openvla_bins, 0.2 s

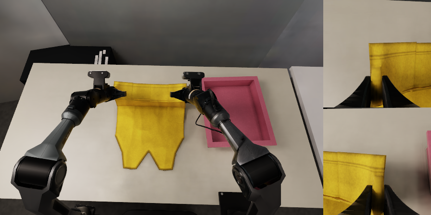R 103 -63 846, -15 -18 97, 99 2 16, 12. L -207 -69 853, 19 -19 96, 98 3 -18, 12. Camera 887, 0 -43 -90

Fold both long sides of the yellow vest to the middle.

129 126 143 124 132 128 0 128 126 143 125 123 128 0
